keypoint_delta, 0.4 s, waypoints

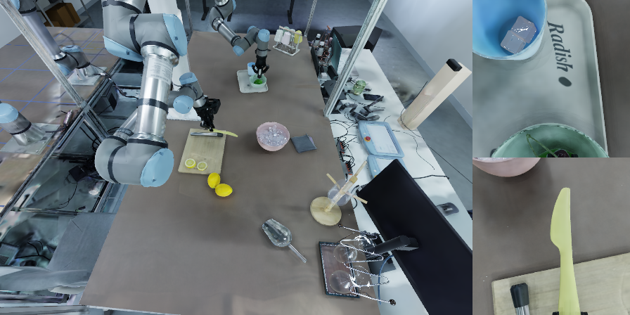R -133 841 804, 27 96 -6, -25 1 -97, 21. L 188 935 1457, 0 100 1, 100 0 0, 18. Camera 1008, 0 81 58, 100 -1 0

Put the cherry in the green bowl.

R501500500493500480503500520 L499510501514499499488499499
